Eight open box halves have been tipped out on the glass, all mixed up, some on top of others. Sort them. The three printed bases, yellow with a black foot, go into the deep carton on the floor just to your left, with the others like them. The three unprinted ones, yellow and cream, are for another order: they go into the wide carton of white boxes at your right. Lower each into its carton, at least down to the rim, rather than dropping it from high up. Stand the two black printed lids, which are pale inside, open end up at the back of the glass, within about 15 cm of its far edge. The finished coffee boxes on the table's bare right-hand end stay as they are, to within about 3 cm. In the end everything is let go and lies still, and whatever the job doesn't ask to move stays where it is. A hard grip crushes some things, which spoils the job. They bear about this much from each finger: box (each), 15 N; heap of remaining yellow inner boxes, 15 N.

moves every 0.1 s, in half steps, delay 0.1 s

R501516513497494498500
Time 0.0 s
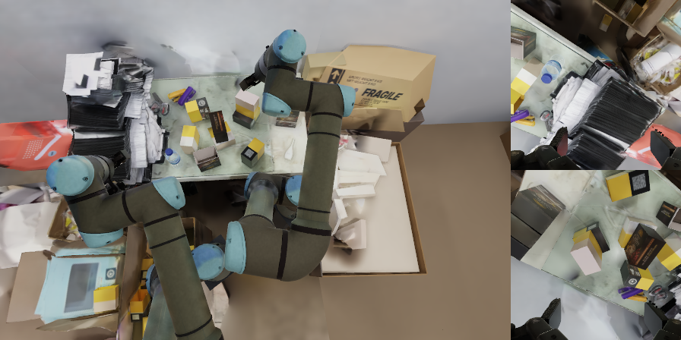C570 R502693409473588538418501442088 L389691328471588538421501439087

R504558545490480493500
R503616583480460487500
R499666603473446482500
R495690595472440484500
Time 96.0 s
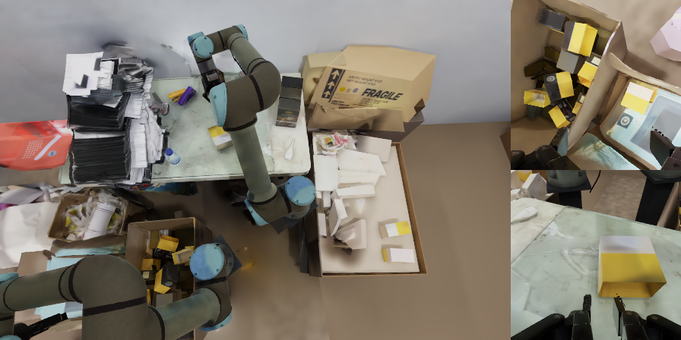C570 R463773432528572437409500459026 L332758211517598514413521456086

R532618416496496507500
R533606417496496507500
R519554453
R506514487
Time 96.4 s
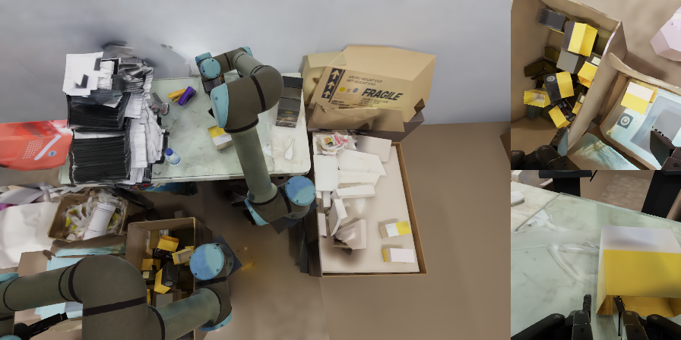C570 R468791418527571435410496457026 L332758211517598514413521456086

hold
hold
hold
R500498500500500500475
R500498500500500500475
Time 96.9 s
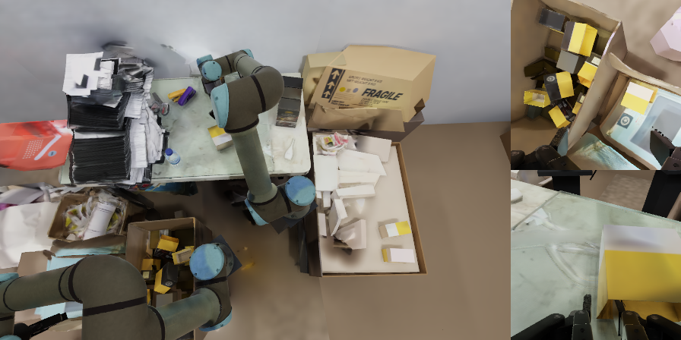C570 R468791418527571435410496457026 L332758211517598514413521456086

R500500500500500500476
R499500502500500500492
hold
hold
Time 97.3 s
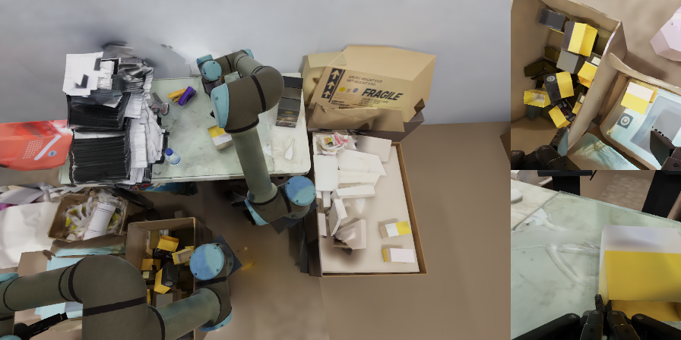C570 R468790419527571435410495457002 L332758211517598514413521456086

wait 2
R521482509502506497498
R576434533510522488498
R658364558521544475498
R734304559531566463498
R668360532522548474498
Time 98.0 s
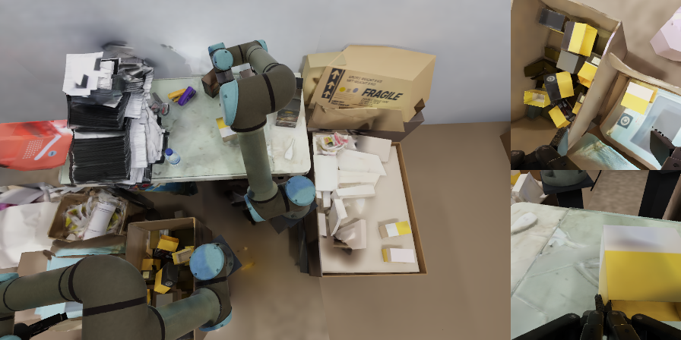C570 R486775425523574437404508474002 L332758211517598514413521456086

R690350503524554468498
R718332467524564460498
R694352467520558465498
R669370436518554466498
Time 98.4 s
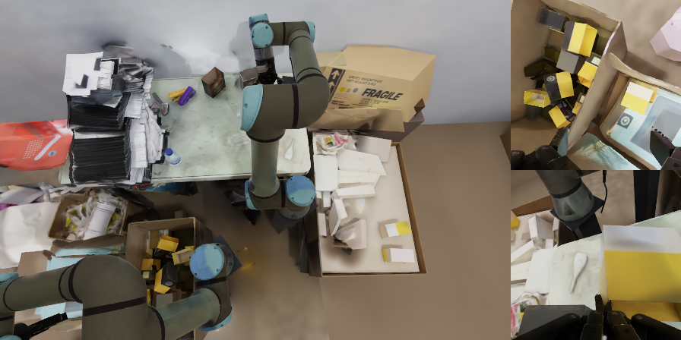C570 R524745425517580442406531515002 L332758211517598514413521456086

R657378414516556465498
R677358387520566458498
R604414418512544474498
R542464461505518489498
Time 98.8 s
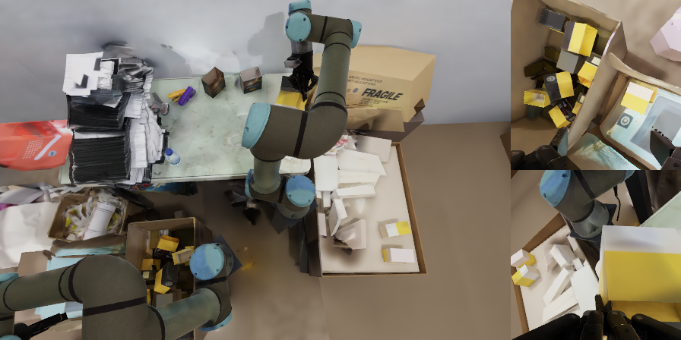C570 R554721407514582445428547552002 L332758211517598514413521456086

R509490489
hold
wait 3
R511504502501504496498
R538518508504514491498
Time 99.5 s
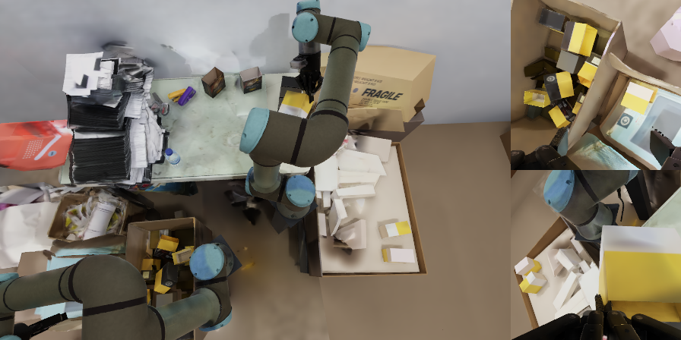C570 R556719406514582445430547553002 L332758211517598514413521456086

R579540514507530483498
R623560514509544472498
R660576505510558463498
R691588487511570454498
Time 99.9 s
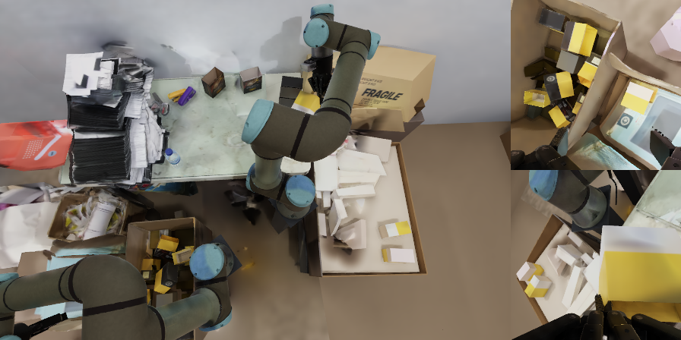C570 R571727408514583446448553568002 L332758211517598514413521456086

R714598459511580450498
R726602426510588444498
R728604389508592441498
R718600354505596438498
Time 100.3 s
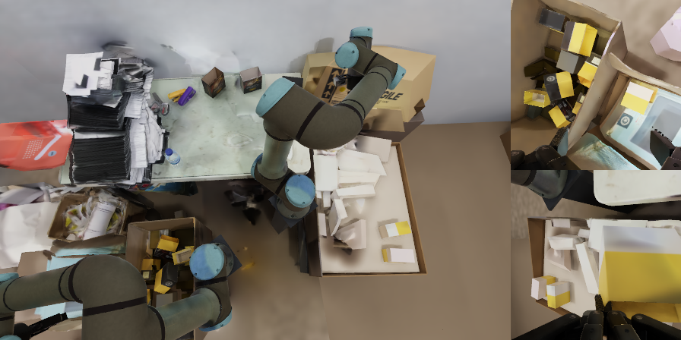C570 R610744399513582445507555584002 L332758211517598514413521456086

R698596324501596436498
R668588299499596437498
R635580285495592439498
R601568281492586442498
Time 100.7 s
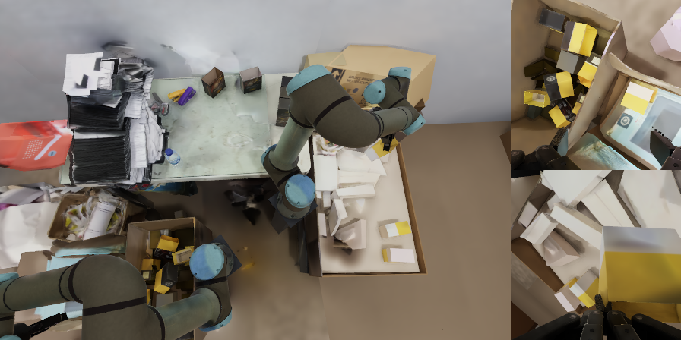C570 R644761367511578438572537559002 L332758211517598514413521456086

R567556293492578447498
R539546313490568453498
R520536343491556463498
R506526382492542473498
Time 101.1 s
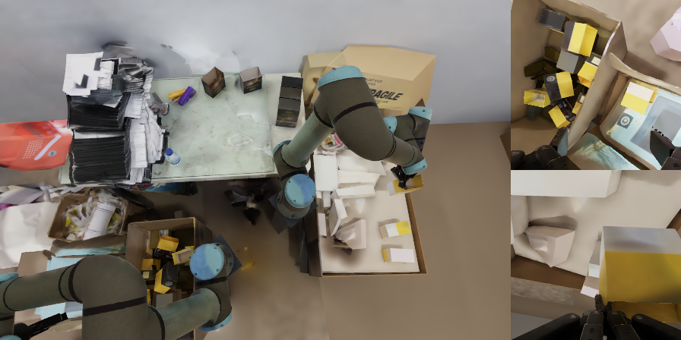C570 R656771331504572431598510516002 L332758211517598514413521456086

R500516428494526484498
R499508468497512493498
R500504493
hold
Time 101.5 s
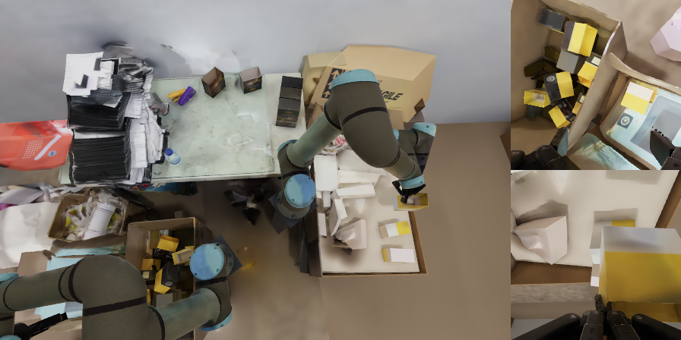C570 R656774319500569428600500500002 L332758211517598514413521456086

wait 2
R503520499
R509570501
R512628500
R503664499
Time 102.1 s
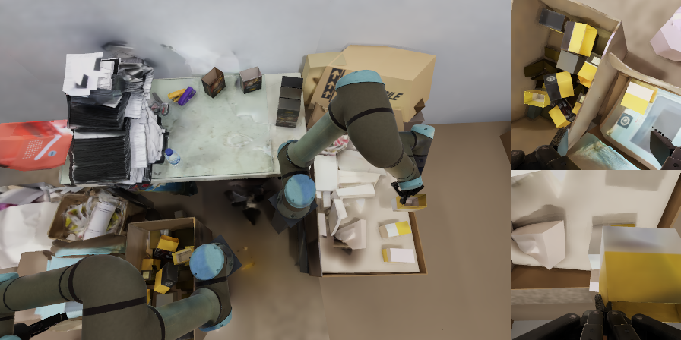C570 R658781319500570428600500500002 L332758211517598514413521456086

R491656499
R487612498
R491554499
R496514499
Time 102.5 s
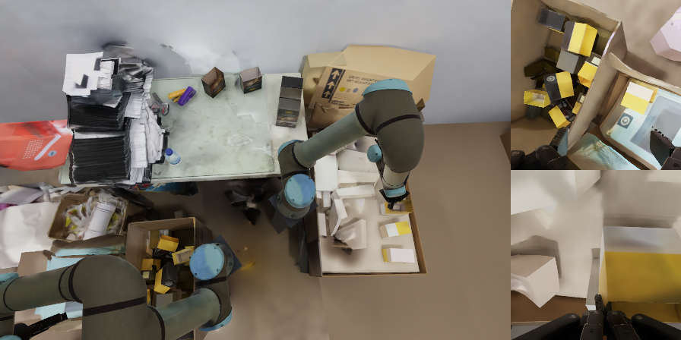C570 R657806319500570428600500500002 L332758211517598514413521456086

hold
hold
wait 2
R500500500500500500523
R500500500500500500523
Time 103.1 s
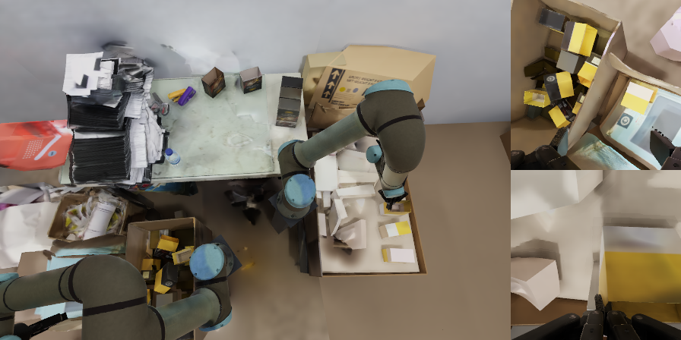C570 R656807319499570428600501500002 L332758211517598514413521456086

R500500500500500500523
R500500500500500500510
hold
hold
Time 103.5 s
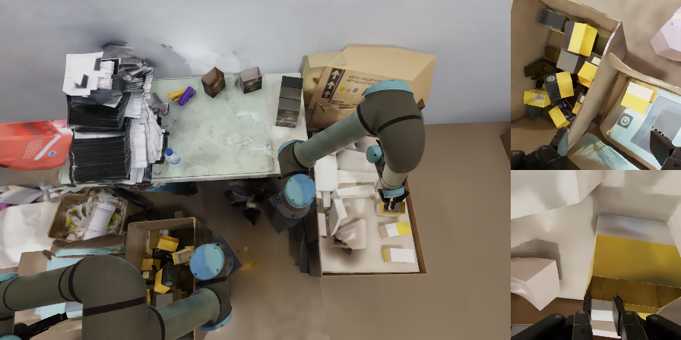C570 R656807319499570428600501500026 L332758211517598514413521456086

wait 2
R502496504
R509482515
R518462534
R524442551
R522424565
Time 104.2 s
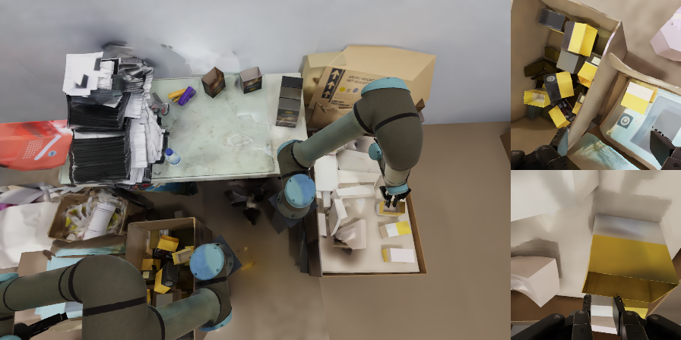C570 R658803322499570428600501500026 L332758211517598514413521456086

R518408574
R510394579
R502388578
R492384574
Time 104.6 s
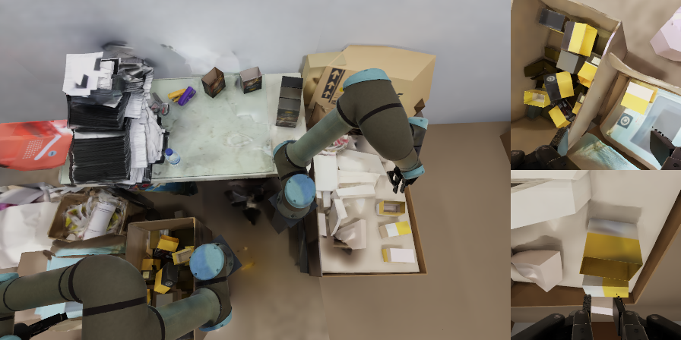C570 R661786336499570428600501500026 L332758211517598514413521456086

R485390567
R480400556
R481422540
R486450524
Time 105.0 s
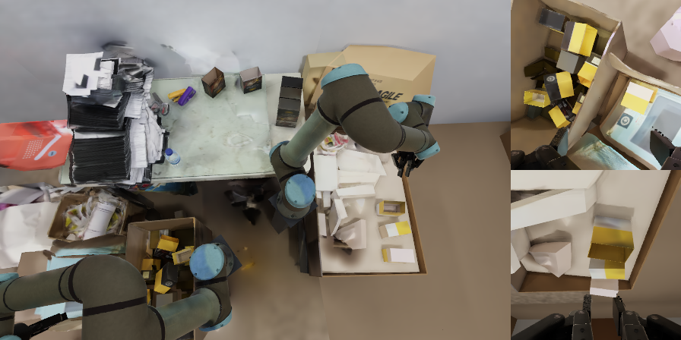C570 R658767347499569428600501500026 L332758211517598514413521456086

R495478511
R499494504
hold
hold
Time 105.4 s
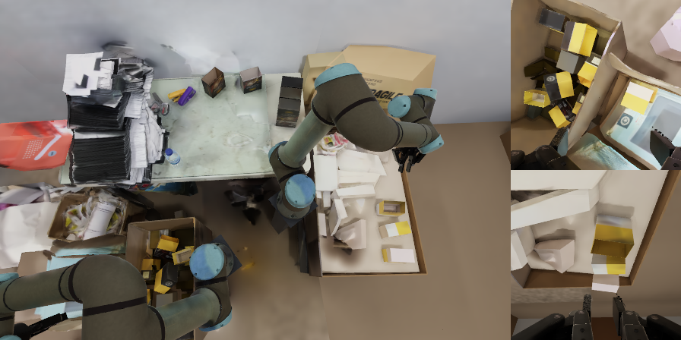C570 R657762349499570428600501500026 L332758211517598514413521456086

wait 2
R500500500500500500540
R500500500500500500540
R500500500500500500540
R500500500500500500540
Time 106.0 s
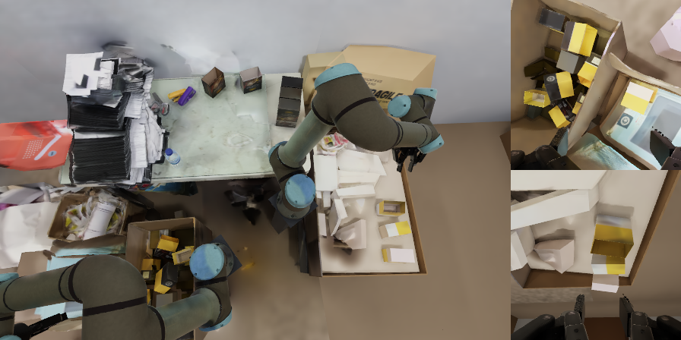C570 R657762349499570428600501500047 L332758211517598514413521456086

R500500500500500500535
R500500500500500500522
R500500500500500500508
hold
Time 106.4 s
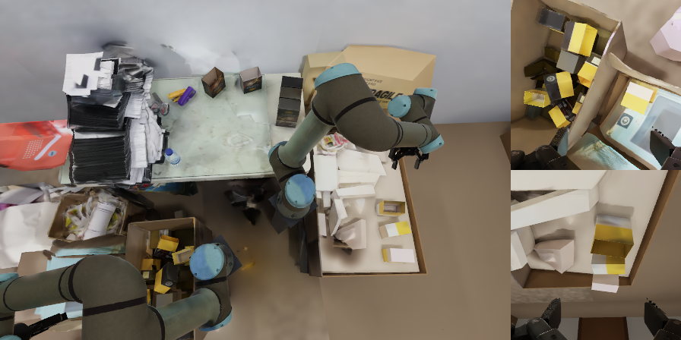C570 R657762349499570428600501500088 L332758211517598514413521456086

hold
hold
hold
hold
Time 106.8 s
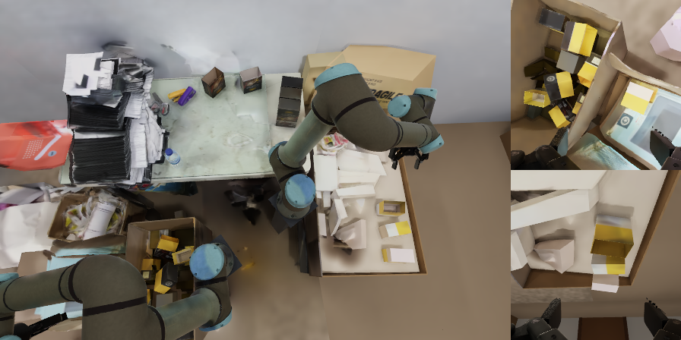C570 R657762349499570428600501500088 L332758211517598514413521456086

hold
hold
hold
hold
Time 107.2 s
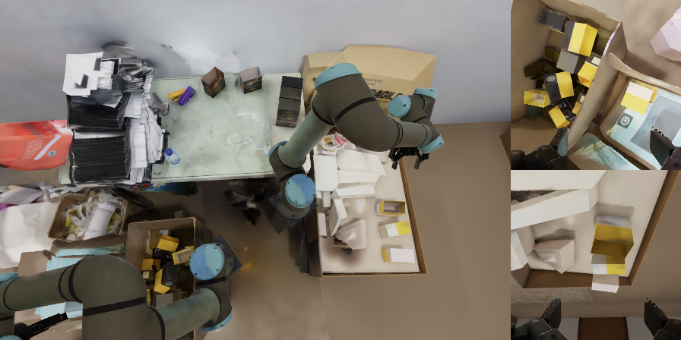C570 R657762349499570428600501500088 L332758211517598514413521456086

hold
hold
hold
hold
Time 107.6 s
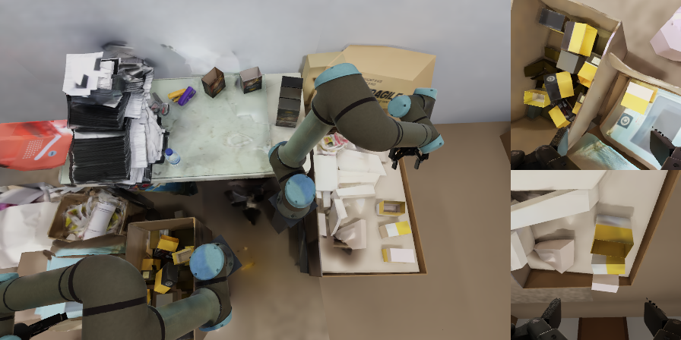C570 R657762349499570428600501500088 L332758211517598514413521456086

done
